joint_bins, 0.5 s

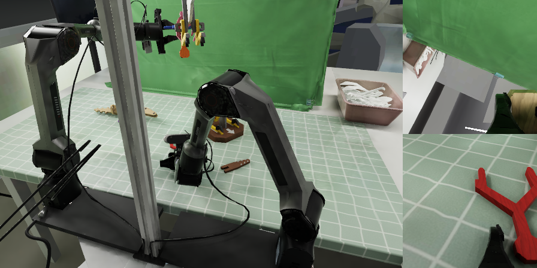R joints 75 123 -44 55 -57 -14, 247 55 9, 81 40 -43, 44 -90 1, 45. L joints 3 101 -88 -90 49 -18, 502 150 346, 69 -71 -12, 36 20 91, 24. Camera -390 -207 531, 81 25 -54, 29 -96 0

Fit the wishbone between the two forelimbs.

128 126 128 129 129 126 0 128 128 128 128 128 128 0
